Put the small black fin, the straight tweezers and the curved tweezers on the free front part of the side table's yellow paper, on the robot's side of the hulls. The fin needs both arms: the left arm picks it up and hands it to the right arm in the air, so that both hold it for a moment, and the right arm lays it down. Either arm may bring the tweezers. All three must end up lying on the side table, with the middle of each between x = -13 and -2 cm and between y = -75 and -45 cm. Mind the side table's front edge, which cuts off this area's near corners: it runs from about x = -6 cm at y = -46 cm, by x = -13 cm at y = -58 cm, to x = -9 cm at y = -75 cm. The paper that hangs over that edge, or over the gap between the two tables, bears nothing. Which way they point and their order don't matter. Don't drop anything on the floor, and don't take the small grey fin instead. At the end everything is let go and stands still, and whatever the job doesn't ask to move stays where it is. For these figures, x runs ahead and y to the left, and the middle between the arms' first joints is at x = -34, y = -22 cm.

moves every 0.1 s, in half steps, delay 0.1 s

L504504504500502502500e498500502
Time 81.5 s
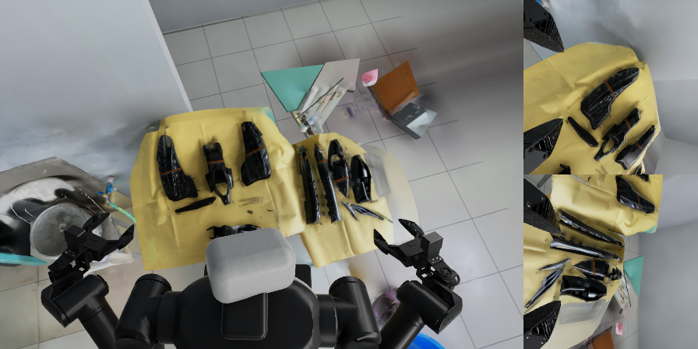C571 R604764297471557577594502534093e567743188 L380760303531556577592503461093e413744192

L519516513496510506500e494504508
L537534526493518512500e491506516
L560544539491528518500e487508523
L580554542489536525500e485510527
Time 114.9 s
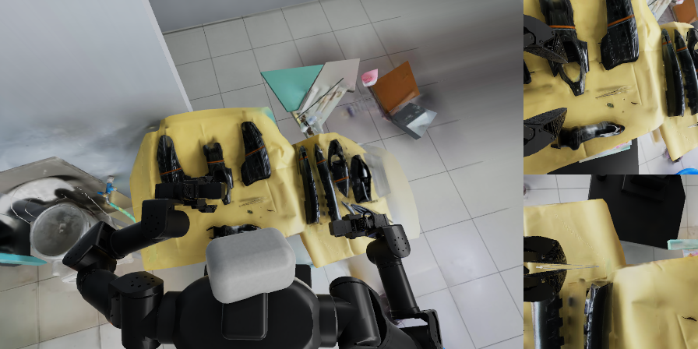C571 R569813298467594508488487598007e599735209 L459764322535591521502522402066e380726261

R496528504
R496528504
R496518504
R496518504
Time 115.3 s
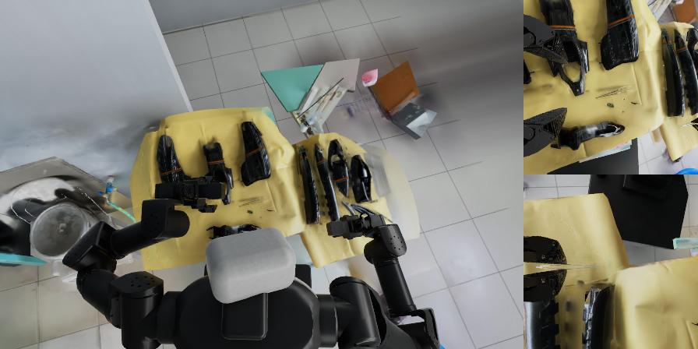C571 R568818299467594508488487598007e598736211 L459764322535591521502522402066e380726261

R498524506
R498524504
R498514504
R498508502
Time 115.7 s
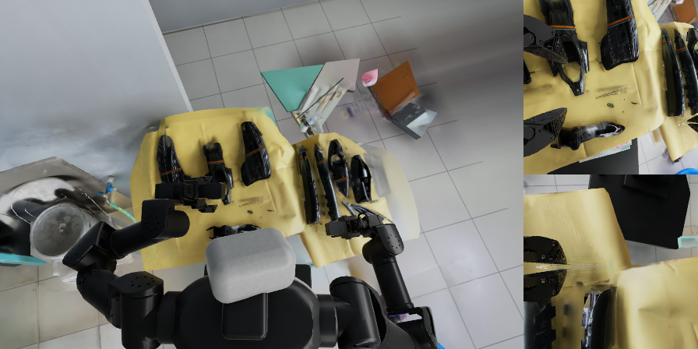C571 R568822299467594508488487598007e597737212 L459764322535591521502522402066e380726261

R498504502500500500520
R500500502500500500520
R500498502500500500516
R500500502500500500506
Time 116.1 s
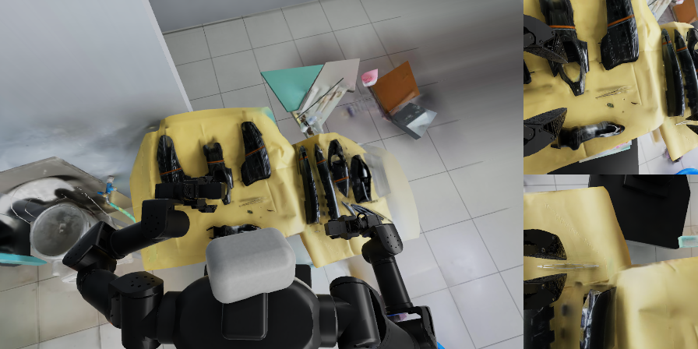C571 R568822299467594508488487598024e597738212 L459764322535591521502522402066e380726261

hold
hold
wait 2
R502488498
R504476496
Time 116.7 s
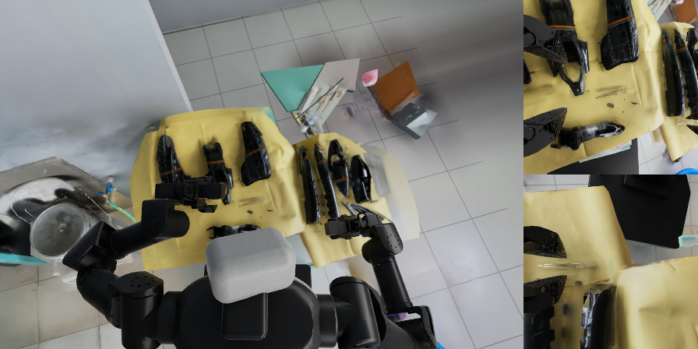C571 R568822300467594508488487598025e597737212 L459764322535591521502522402066e380726261

R504474498
R504476496500500498520
R504472496500500500520
R504470496500500500515
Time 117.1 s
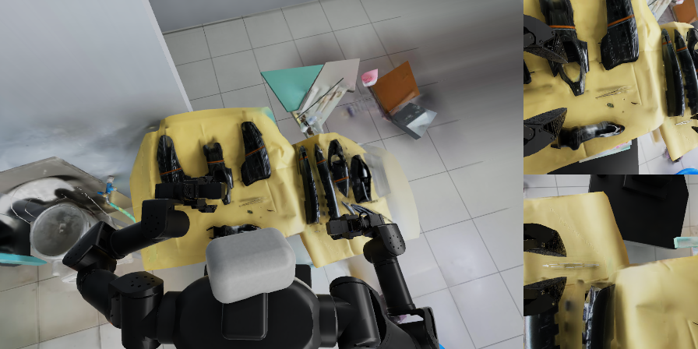C571 R568816299467594508488487598039e598736210 L459764322535591521502522402066e380726261

R506470496500500500505
R502470496
R504470496
R504478496
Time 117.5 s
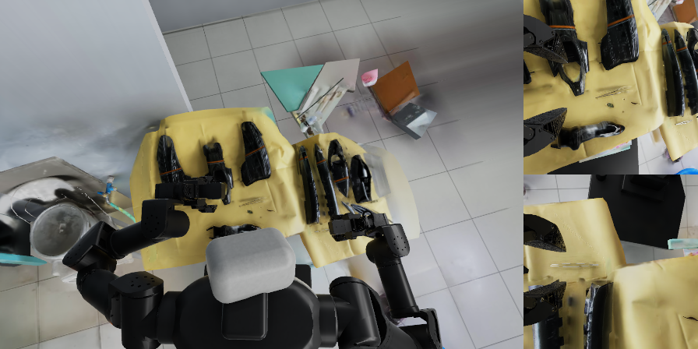C571 R569810298467594508488487598044e599735209 L459764322535591521502522402066e380726261

R504478496500500500510
R504474496500500500510
R504474498500500500508
R502486498
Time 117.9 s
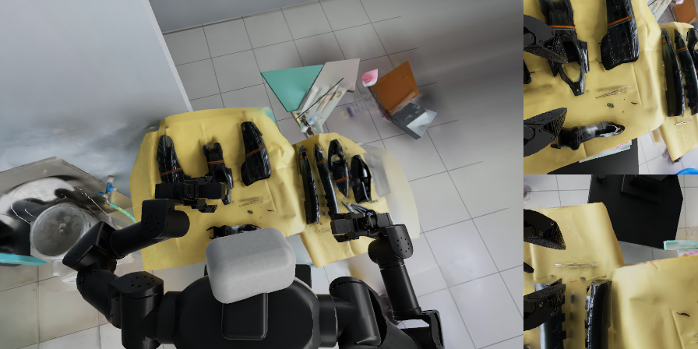C571 R570805298467594508488487599053e600734208 L459764322535591521502522402066e380726261

R500496498
hold
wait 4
R492500504e498502500
R473500515502502504500e496508510
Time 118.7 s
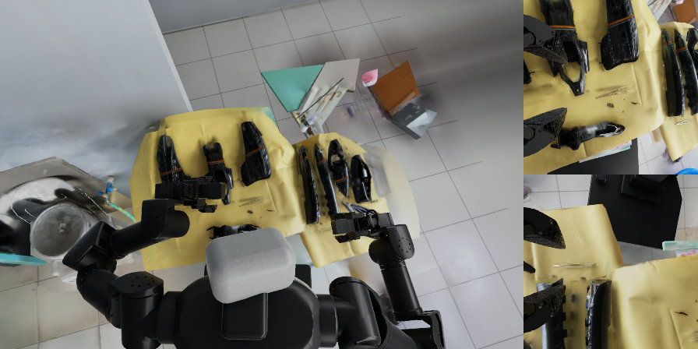C571 R569805298467594508489488599054e599734209 L459764322535591521502522402066e380726261

R445498531504502508500e491516522
R416498546507500514500e486524537
R391494557507500516500e482530549
R375490560507500518500e481532561
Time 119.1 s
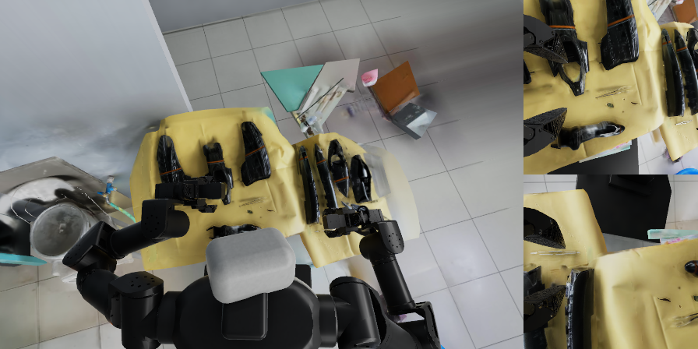C571 R555805305460591511492485598054e597738215 L459764322535591521502522402066e380726261

R359482563507496518500e477530569
R351476559507494518500e476528579
R348472553507494514500e474524585
R354470543506492510500e472516587
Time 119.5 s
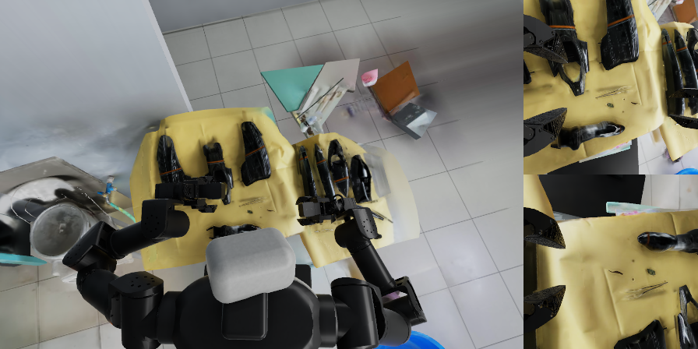C571 R526802317450585514493480598054e593743229 L459764322535591521502522402066e380726261

R357468535508490508500e472510589
R371472524506488504500e474502589
R387476513506488498500e476496587
R406482510508490496500e478490581
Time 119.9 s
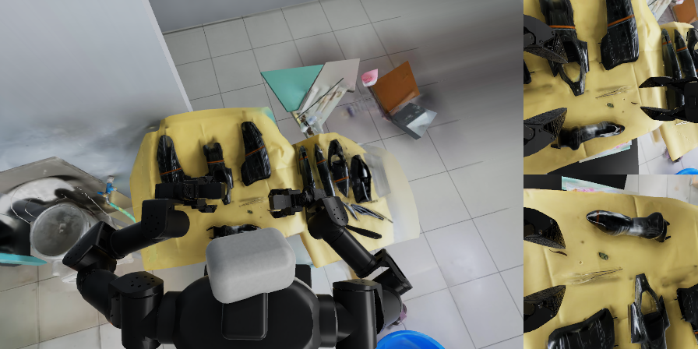C571 R501797322447584514488477597054e588744246 L459764322535591521502522402066e380726261

R424486506508490494500e481486571
R444492501508492492500e483484561
R458494502508492492500e486484551
R472498499506494494500e490488537
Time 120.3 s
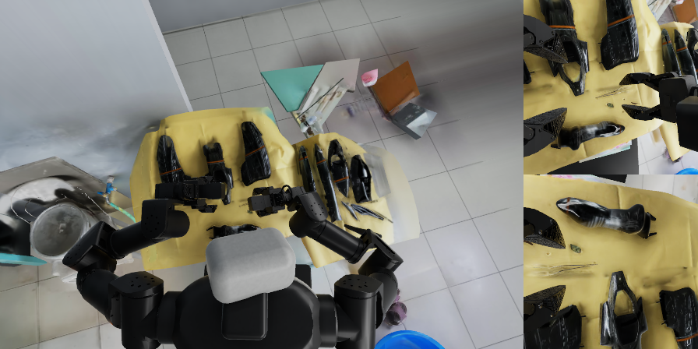C571 R489796322451586515482473595054e585742258 L459764322535591521502522402066e380726261

R484498503504496496500e493492522
R492498500e496496510
R496498502
hold
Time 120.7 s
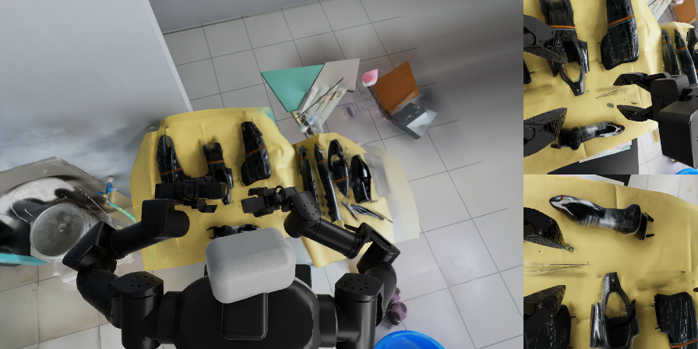C571 R487796322452586515480472594054e584741261 L459764322535591521502522402066e380726261

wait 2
R502512506
R506522508
R506518504
R506520504500498500493
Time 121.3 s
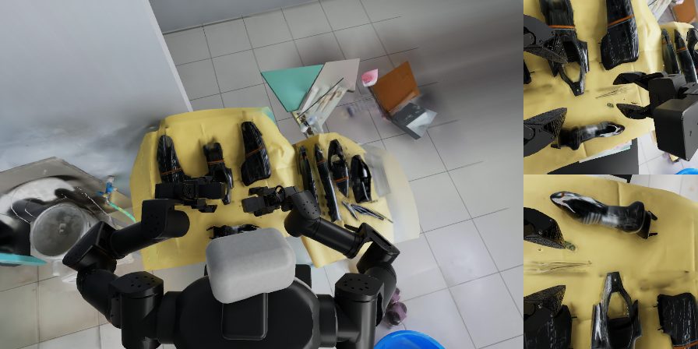C571 R488798323452586515479472594054e583741261 L459764322535591521502522402066e380726261

R504526508500498500493
R508532508500498498494
R504522504
R502516500
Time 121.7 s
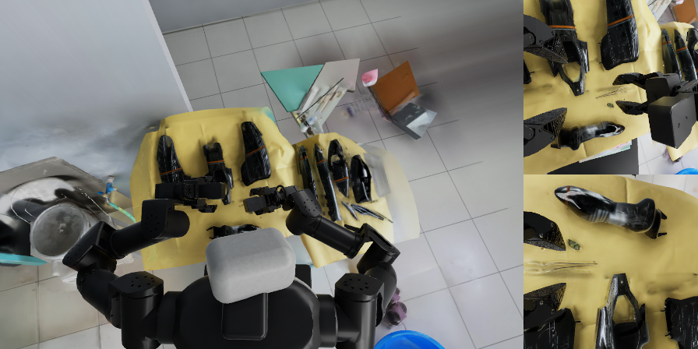C571 R489803325452587515477472593047e584741261 L459764322535591521502522402066e380726261

R500516502
R500514500
R500508498
R498504498500500500460
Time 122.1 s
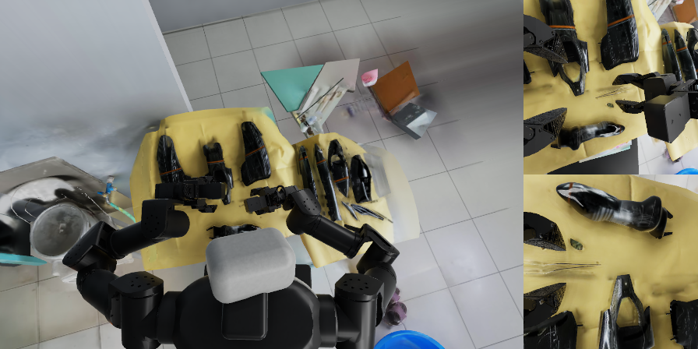C571 R489805325452587515477472593047e583741261 L459764322535591521502522402066e380726261

R498502498500500500460
R498502498500500500463
R500502500500500500482
R500502500500500500493
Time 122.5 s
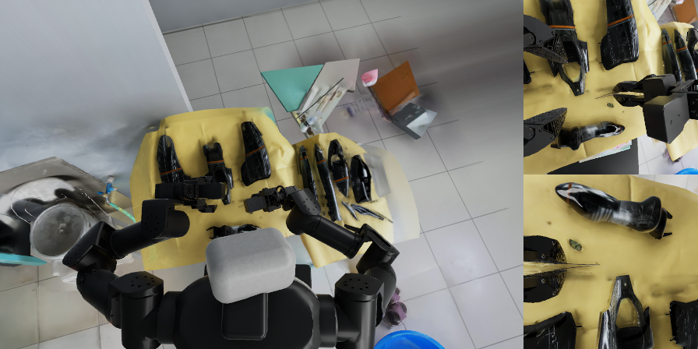C571 R489805325452587515477472593008e583741261 L459764322535591521502522402066e380726261

R500502500500500500493
R500502500500500500493
R502490496
R502480494
R502472492
R502468494
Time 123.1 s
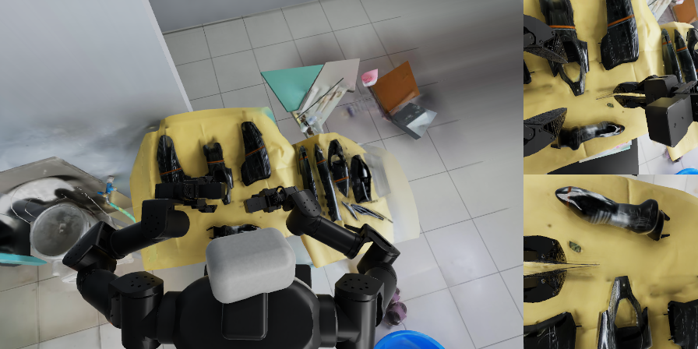C571 R489802324452587514477472593008e584741261 L459764322535591521502522402066e380726261

R504466496
R502466498
R502468498
R502468496
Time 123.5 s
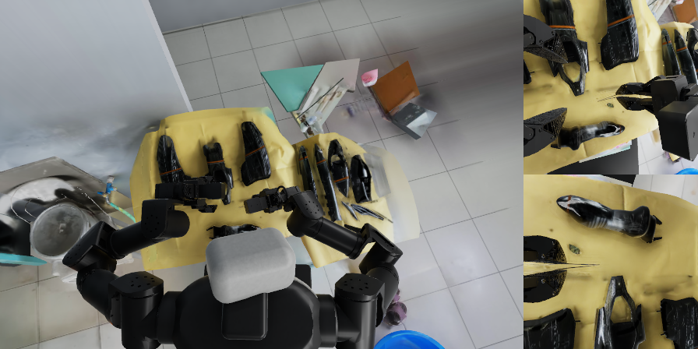C571 R489797322452587514477472593008e585740261 L459764322535591521502522402066e380726261

R502478500
R500488504
R502494504
R502494502
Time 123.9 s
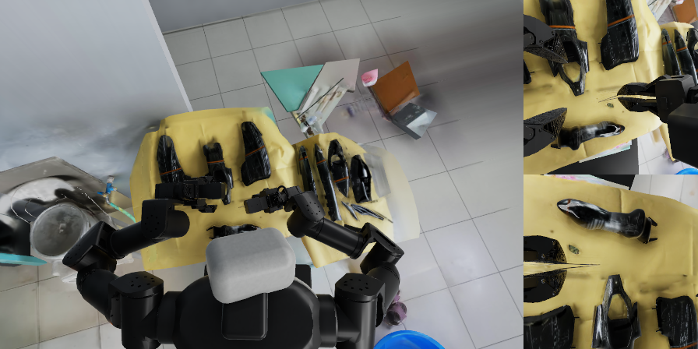C571 R490795322452587514477472593008e586739261 L459764322535591521502522402066e380726261

R502494502
R500496502
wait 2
R500498502e500502498
R500496504498502504493e498504494
